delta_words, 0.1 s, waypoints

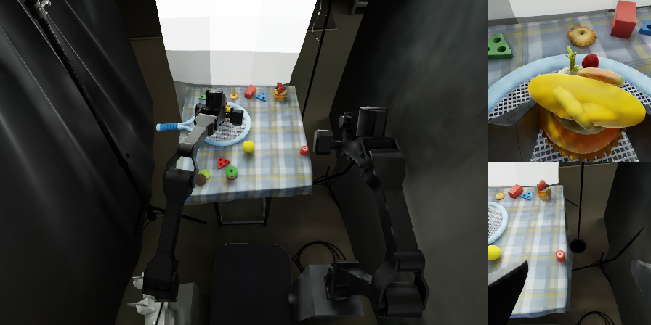R 272 644 486, -1 65 76, 100 3 -1, 86. L -86 887 802, 17 61 77, 98 -1 -20, 56. Camera 927, 0 85 53, 100 0 0

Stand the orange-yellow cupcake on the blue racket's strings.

R right 0 open 1 L down 2 near 1 tipnear 1 open 30
